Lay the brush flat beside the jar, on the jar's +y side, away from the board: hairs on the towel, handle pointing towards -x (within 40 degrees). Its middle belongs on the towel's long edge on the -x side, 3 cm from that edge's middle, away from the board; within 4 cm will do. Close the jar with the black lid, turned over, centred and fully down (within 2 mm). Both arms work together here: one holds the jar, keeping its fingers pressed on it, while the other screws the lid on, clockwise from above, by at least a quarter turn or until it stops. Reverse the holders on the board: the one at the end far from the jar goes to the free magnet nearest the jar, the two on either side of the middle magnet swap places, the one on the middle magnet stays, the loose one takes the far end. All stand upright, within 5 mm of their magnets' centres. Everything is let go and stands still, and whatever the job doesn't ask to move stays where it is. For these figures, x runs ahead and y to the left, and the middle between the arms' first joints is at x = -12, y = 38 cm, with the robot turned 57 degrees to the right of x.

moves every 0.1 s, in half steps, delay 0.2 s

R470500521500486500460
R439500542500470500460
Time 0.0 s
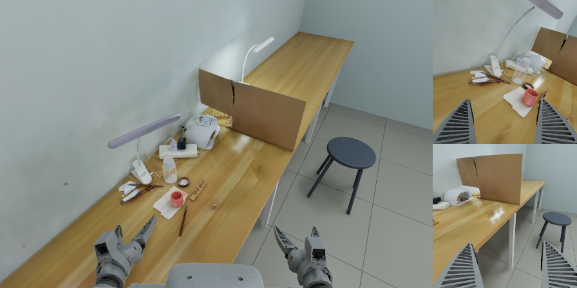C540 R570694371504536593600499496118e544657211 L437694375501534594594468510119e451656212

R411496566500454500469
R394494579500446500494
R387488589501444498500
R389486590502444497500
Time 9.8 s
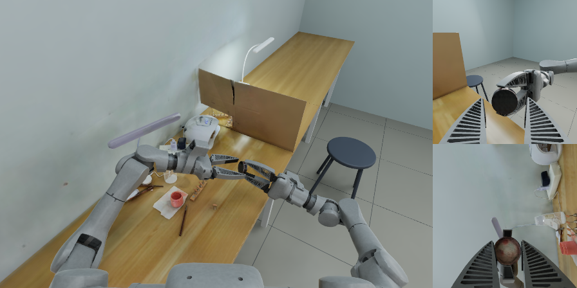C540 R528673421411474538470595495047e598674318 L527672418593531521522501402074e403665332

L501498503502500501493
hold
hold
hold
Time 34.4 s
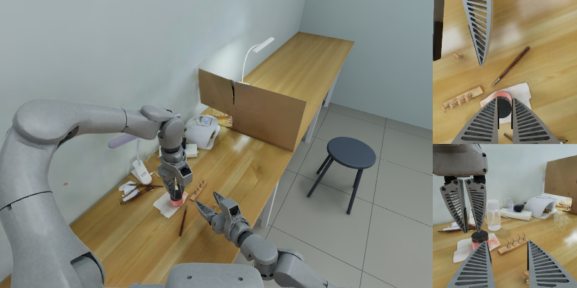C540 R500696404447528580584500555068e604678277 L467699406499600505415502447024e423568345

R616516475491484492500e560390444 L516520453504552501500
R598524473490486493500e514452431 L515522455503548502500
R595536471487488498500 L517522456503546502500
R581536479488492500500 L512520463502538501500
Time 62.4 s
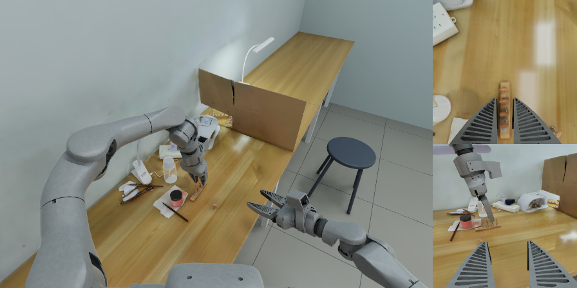C540 R540692400435534568572500569068e620657261 L488708436512597523589500454027e432595361

L510534507
L504534498
L500524500
L500514500
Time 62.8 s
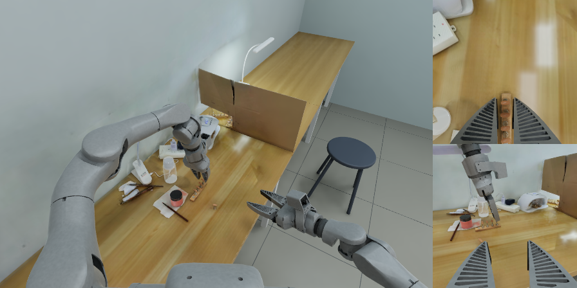C540 R540692400435534568572500569068e620657261 L490712439512596523589500453027e437596362

L500508500
hold
hold
hold
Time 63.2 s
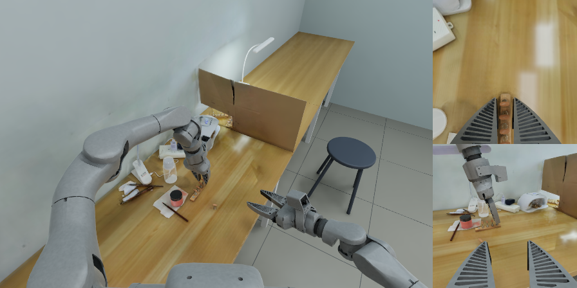C540 R540692400435534568572500569068e620657261 L490713439513596523588500453027e437598362

L497502501502500501485
L499500502502500501485
L497500501500498500492
hold
hold
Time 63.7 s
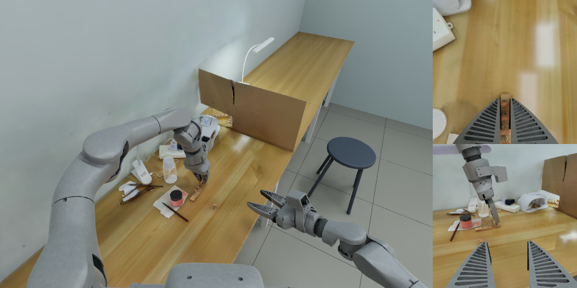C540 R540692400435534568572500569068e620657261 L490713439512596524589500454015e437598362

hold
L500500500500500500507
hold
L500478500
L500458500
L495444490
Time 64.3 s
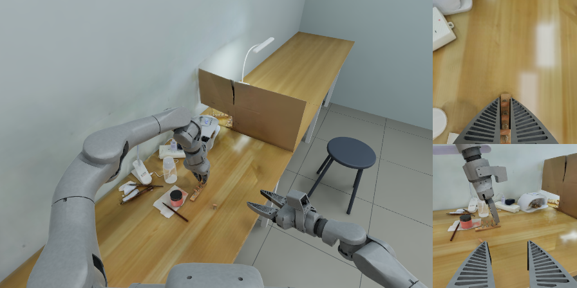C540 R540692400435534568572500569068e620657261 L490713439512596523589500454015e436597362

L490440479
L476460456
L465482437
L460496433
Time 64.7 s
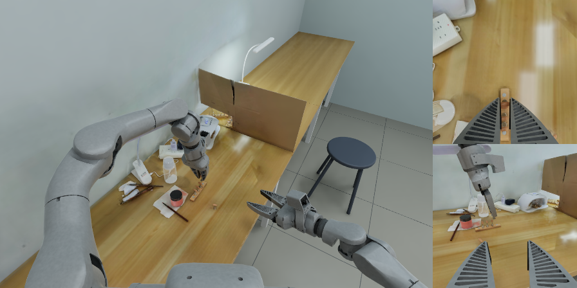C540 R540692400435534568572500569068e620657261 L488704434512597523589500454015e430592359

L463498440
L475514462
L487532480
L493540493
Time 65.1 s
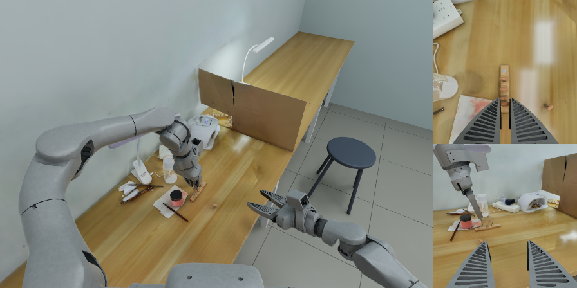C540 R540692400435534568572500569068e620657261 L482704422512596523589500454015e417591355

L498540496e504512505
L501530498e507506504
L504516501
L503506502
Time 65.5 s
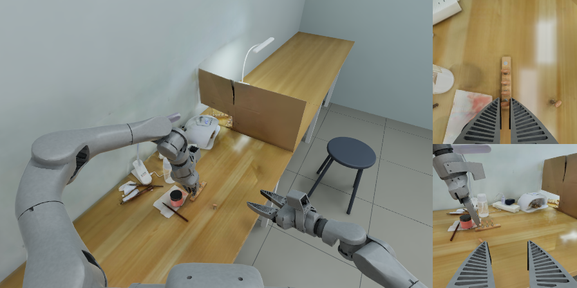C540 R540692400435534568572500569068e620657261 L480712421512597523589500454015e415593355

L501504498
hold
hold
hold
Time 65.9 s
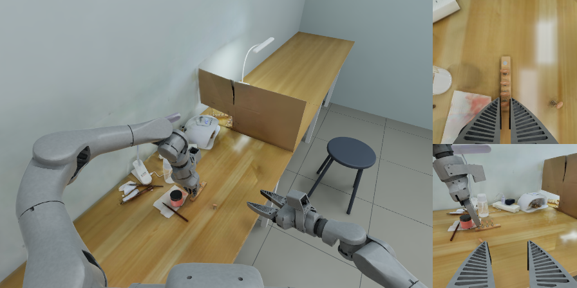C540 R540692400435534568572500569068e620657261 L481712421512596523589500454015e416593355

hold
L502502501
L504502501
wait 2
L500500500500500500514
L500500500500500500513
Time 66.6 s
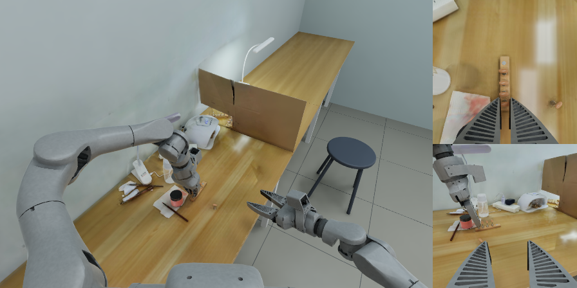C540 R540692400435534568572500569068e620657261 L481713421512596523589500454015e416593355

L500500500500500500509
hold
hold
hold
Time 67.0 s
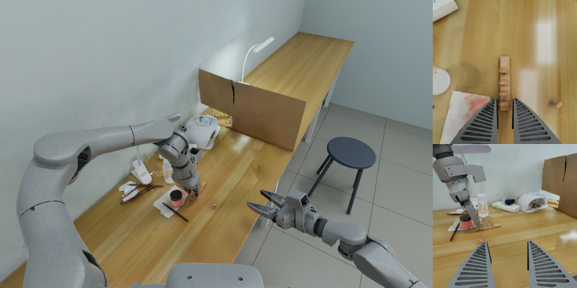C540 R540692400435534568572500569068e620657261 L481713421512596523589500454027e416593355

L500478500
L500456500
L516456494500520500493
L533468486499540502493
L542486472498552503500
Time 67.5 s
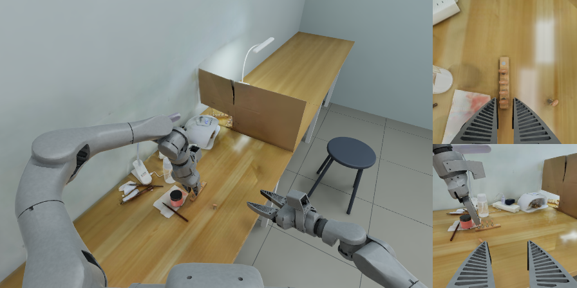C540 R540692400435534568572500569068e620657261 L482708420513596523586500449025e417591355

L545498467498558503500
L546506463496558502500
L546510458495558504500e532490509
L546508458495556504500e540474505
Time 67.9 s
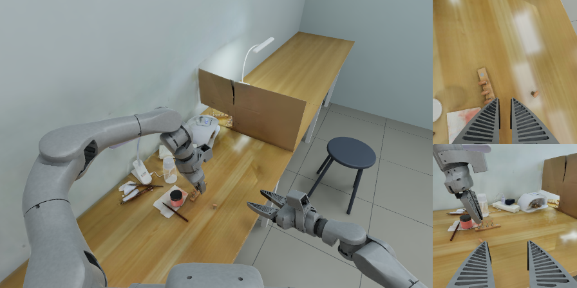C540 R540692400435534568572500569068e620657261 L491705417520597517560502420020e420590356

L550494471499554502500
L543490478500544500500
L535494480499536502500
L524494489499524502500
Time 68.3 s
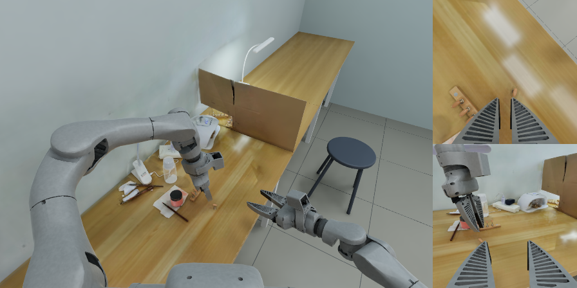C540 R540692400435534568572500569068e620657261 L499707410522597507528500404020e426588357

L516494494500516500500
L508496498500510500500
L507496497500508500500
L504496501
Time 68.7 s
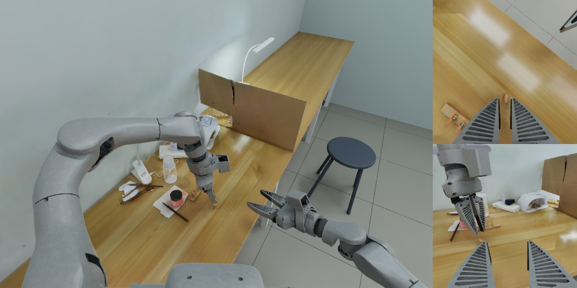C540 R540692400435534568572500569068e620657261 L502707408522598503515499401020e430586357

L501496503
hold
L498498503
L499498502
